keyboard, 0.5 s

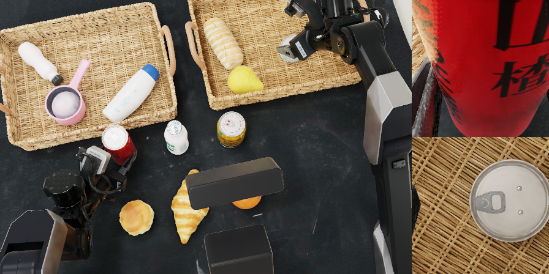R 203 1043 544, -39 81 43, 75 1 67, 93. L -186 1080 289, 43 34 83, 89 0 -46, 55. Camera 1142, 0 96 28, 100 0 0

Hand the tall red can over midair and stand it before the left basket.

R> d3 f9 w5 L> f10 w1 x41
